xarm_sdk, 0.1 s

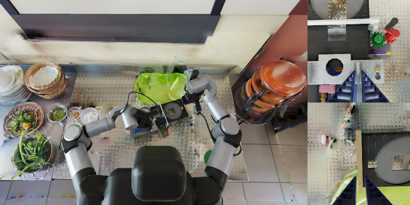R 512 -239 117, -1 0 -100, -34 94 1, 17. L 386 -9 92, 16 -47 -87, -94 -33 0, 13. Camera 44 -2 1171, 41 -2 -91, 0 -100 2
right.set_servo_cartesian([512.4, -238.6, 116.9, 179.7, -0.6, -160.4])
right.set_gripper_position(137)
left.set_servo_cartesian([386.0, -8.9, 91.9, 180.0, -29.6, -70.5])
left.set_gripper_position(104)

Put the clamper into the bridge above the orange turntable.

right.set_gripper_position(131)
left.set_servo_cartesian([383.2, 0.5, 107.8, 180.0, -29.7, -70.5])
left.set_gripper_position(98)
